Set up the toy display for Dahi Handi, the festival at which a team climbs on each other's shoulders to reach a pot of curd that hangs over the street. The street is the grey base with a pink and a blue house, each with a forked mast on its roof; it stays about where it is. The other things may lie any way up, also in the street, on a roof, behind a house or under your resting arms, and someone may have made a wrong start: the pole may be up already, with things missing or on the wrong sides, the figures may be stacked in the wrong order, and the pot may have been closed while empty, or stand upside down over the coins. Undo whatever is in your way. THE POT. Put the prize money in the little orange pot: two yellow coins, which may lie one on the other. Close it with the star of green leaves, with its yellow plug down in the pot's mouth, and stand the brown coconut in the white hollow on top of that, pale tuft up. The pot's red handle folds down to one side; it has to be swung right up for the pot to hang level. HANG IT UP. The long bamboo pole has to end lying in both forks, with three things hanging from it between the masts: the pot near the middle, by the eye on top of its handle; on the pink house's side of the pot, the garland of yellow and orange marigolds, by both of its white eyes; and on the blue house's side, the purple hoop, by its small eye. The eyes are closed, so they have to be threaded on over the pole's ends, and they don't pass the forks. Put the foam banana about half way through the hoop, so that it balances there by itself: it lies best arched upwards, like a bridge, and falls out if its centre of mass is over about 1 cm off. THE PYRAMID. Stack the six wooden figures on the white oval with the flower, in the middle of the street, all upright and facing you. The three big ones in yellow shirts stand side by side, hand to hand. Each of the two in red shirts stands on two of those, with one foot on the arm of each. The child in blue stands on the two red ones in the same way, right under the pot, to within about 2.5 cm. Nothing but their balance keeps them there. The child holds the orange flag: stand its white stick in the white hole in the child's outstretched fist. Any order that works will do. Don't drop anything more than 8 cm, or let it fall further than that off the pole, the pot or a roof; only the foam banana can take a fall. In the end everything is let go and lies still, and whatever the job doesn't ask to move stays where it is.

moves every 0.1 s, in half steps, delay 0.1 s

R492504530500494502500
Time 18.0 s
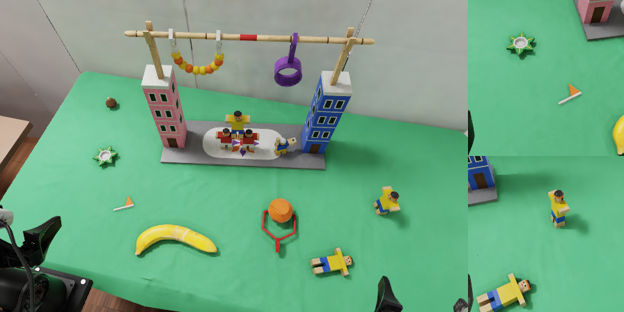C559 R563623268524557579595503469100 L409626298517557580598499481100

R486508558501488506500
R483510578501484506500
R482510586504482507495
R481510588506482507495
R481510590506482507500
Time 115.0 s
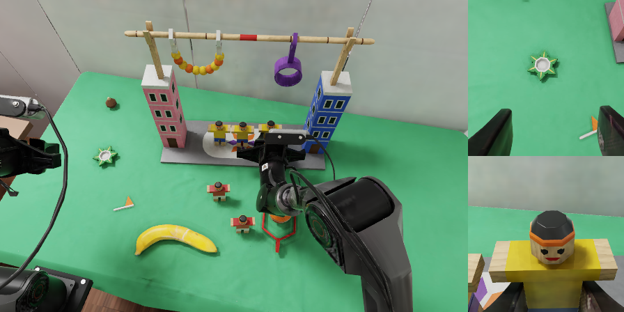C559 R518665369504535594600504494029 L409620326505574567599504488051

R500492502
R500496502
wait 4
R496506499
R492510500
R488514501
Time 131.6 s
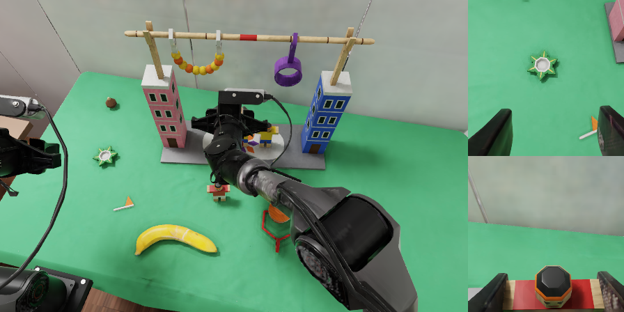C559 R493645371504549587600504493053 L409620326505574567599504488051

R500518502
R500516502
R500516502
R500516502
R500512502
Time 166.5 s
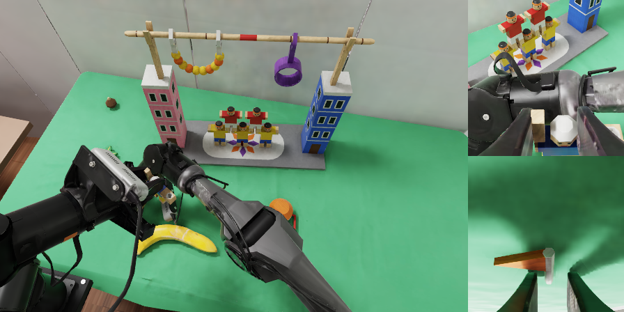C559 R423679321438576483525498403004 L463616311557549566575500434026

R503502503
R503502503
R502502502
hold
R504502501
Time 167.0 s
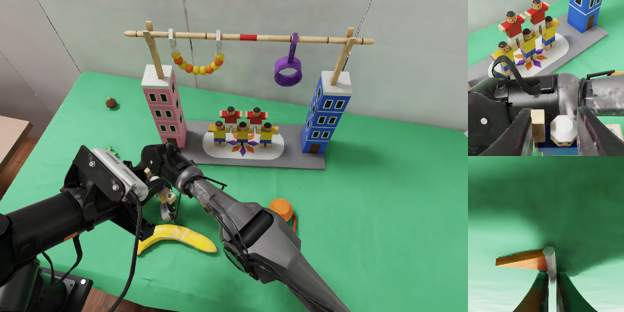C559 R423679322437576484524499403004 L463616311557549566575500434026

R504502501
hold
R502480500
R502458498
R502452500502498502497
R498450502507494505497
R499456506516488509497
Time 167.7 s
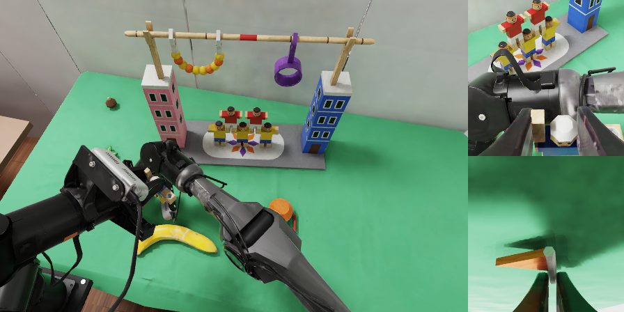C559 R424677322439577483525498403004 L463616311557549566575500434026

R506466507523482509497
R510472510529478512497
R509476514530478514497
R515474519534476515497
R519470520536476514497
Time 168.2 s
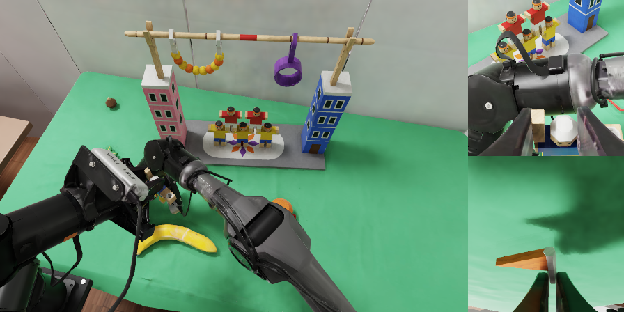C559 R428675322439578483540512409004 L463616311557549566575500434026

R528468523540474514497
R534468523544472513497
R540468524546472512497
R544468523546472512497
R548468524547474510497
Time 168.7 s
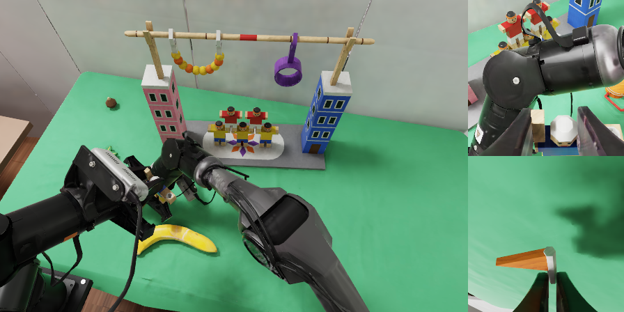C559 R437673324438578490557535426004 L463616311557549566575500434026

R550466524547474508497
R554466523549474507497
R556464520548474506497
R558464520550476505497
R560464519550478503497
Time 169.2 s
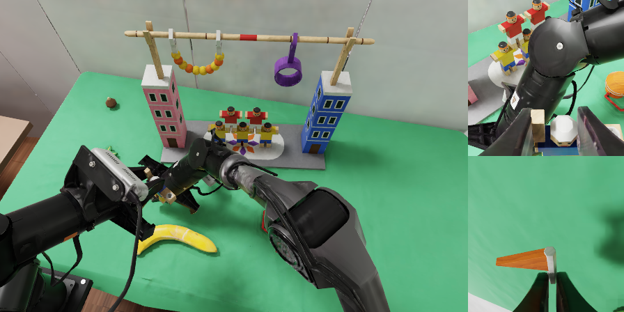C559 R449669326437578499568555451004 L463616311557549566575500434026

R561464517549478501497
R563464517549478501497
R563464515551478499497
R565464514551478497497
R564462512550480495497
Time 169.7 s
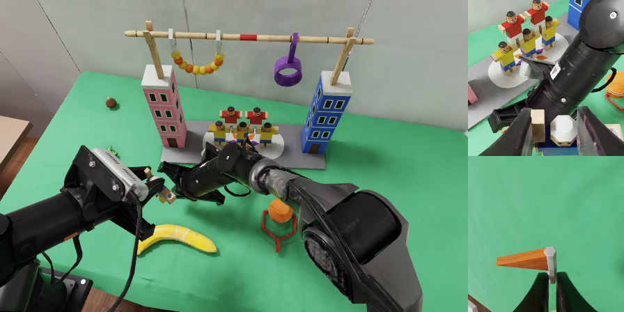C559 R462664326436576510574564482004 L463616311557549566575500434026

R566460512552480494497
R566460510552480493497
R568460509551482491497
R567460507551482489497
R567458505550482487497
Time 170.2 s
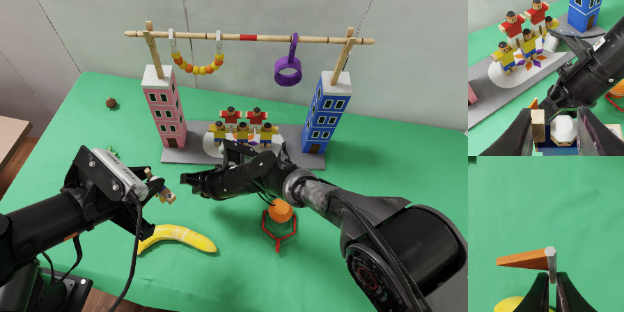C559 R475658326437574524578561514004 L463616311557549566575500434026

R564458502548484487497 L519522510498506502490
R562460501546486486497 L537542518499512506490
R546468502534490488497 L540540516499514504490
R544468503532490489497 L551550515497518507490
R546468502532490489497 L554556521497520507490
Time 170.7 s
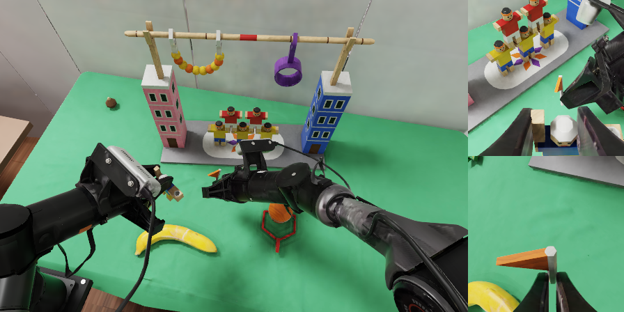C559 R486652325439571535579549538004 L467622314559551563572501431026

R545468500532492489497 L552554523497522507490
R545468500534492486497 L553556525497524507490
R547466498534492486497 L554560529495526507490
R545468498532492487497 L550556530495526505490
R544468496532492487497 L551558534495528503490
